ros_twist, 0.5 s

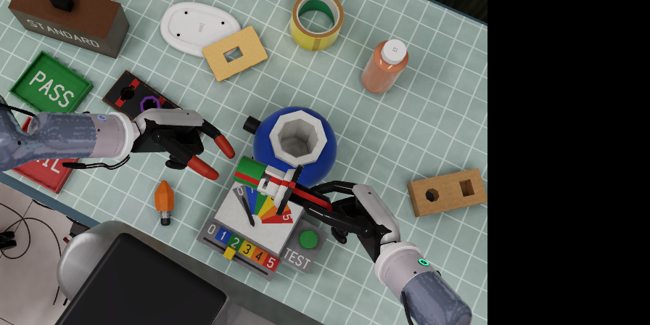R 391 -54 293, -5 100 2, 70 4 -71, 25, tips -13 72 145, -28 112 142, -27 76 81, -46 83 80, -63 89 75. L 380 83 288, 7 -100 4, 66 1 -75, 60, tips 14 53 146, 28 129 144, 26 80 79, 43 81 74, 61 89 69. Camera 230 -36 1109, 19 10 -98, 47 -88 0

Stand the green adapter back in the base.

right_twist: {linear: {x: 0.000, y: 0.000, z: 0.000}, angular: {x: 0.00, y: 0.00, z: 0.00}}
right_gripper: {position: 0.000}
right_thumb: {thumb_x: 0.000, thumb_y: 0.000, thumb_z: 0.000}
right_index: {index_x: 0.000, index_y: 0.000, index_z: 0.000}
right_middle: {middle_x: 0.000, middle_y: 0.000, middle_z: 0.000}
right_ring: {ring_x: 0.000, ring_y: 0.000, ring_z: 0.000}
right_little: {little_x: 0.000, little_y: 0.000, little_z: 0.000}
left_twist: {linear: {x: 0.001, y: -0.011, z: 0.003}, angular: {x: -0.02, y: 0.01, z: 0.00}}
left_gripper: {position: 0.059}
left_thumb: {thumb_x: 0.000, thumb_y: 0.000, thumb_z: 0.000}
left_index: {index_x: 0.000, index_y: 0.000, index_z: 0.000}
left_middle: {middle_x: 0.000, middle_y: 0.000, middle_z: 0.000}
left_ring: {ring_x: 0.000, ring_y: 0.000, ring_z: 0.000}
left_little: {little_x: 0.000, little_y: 0.000, little_z: 0.000}
